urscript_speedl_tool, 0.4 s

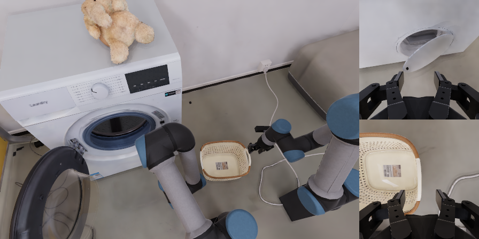R 432 1129 483, -14 99 -2, 99 14 6, 51. L -96 1276 454, -10 79 61, 99 1 15, 51. Camera 1371, 0 85 53, 100 0 0

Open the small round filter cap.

speedl(in_tool([0.000, 0.000, 0.000, 0.00, 0.00, 0.00]), a=5) # right
rq_move(101) # right
speedl(in_tool([-0.035, 0.034, -0.027, -0.05, -0.01, 0.07]), a=5) # left
rq_move(103) # left
